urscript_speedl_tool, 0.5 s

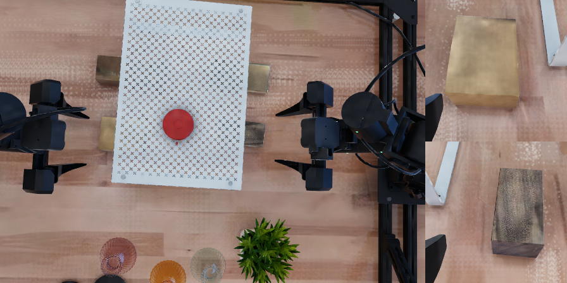R 192 760 59, -76 65 2, 3 1 100, 80. L -173 771 52, 73 68 -4, -4 -1 -100, 80. Camera 846, 8 99 7, 100 -8 0

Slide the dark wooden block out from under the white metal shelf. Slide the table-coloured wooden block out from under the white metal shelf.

speedl(in_tool([-0.007, 0.008, 0.007, -0.01, -0.07, 0.00]), a=5) # right
rq_move(0) # right
speedl(in_tool([-0.001, -0.010, 0.005, 0.03, -0.04, -0.02]), a=5) # left
rq_move(0) # left
